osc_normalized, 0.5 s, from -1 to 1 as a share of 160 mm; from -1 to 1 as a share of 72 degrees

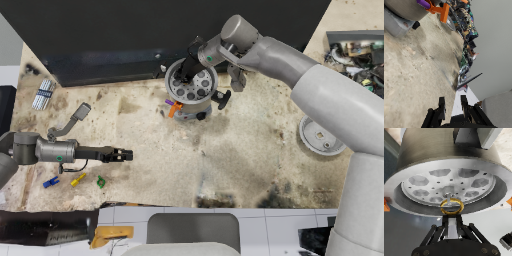R 557 39 165, 14 56 -81, -97 25 0, 13. L 336 177 108, 0 -97 -26, -50 -22 84, 26. Camera 146 0 849, 34 0 -94, 0 -100 0

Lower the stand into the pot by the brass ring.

[0.001, 0.017, -0.026, -0.085, 0.022, 0.000, 1.00, 0.000, 0.000, 0.000, 0.000, 0.000, 0.000, 0.29]
